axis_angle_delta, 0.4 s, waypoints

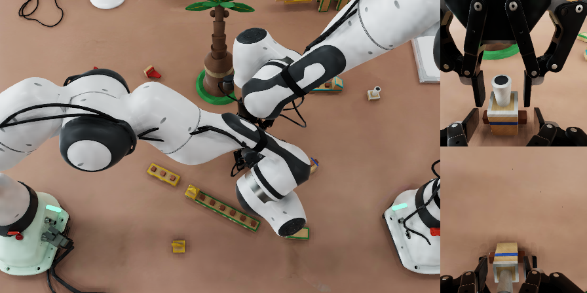R 232 -80 46, -25 -6 -97, 22 -98 0, 50. L 223 -84 18, 84 19 -50, 22 -97 1, 72. Camera -236 -6 1048, 40 2 -92, 0 -100 -2

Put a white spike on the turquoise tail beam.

right position: 0.0 -0.1 0.2; rotation: -0.60 -0.72 -0.34 0.1; gripper: 5.0
left position: 0.0 0.1 0.0; rotation: 0.82 0.12 -0.57 0.1
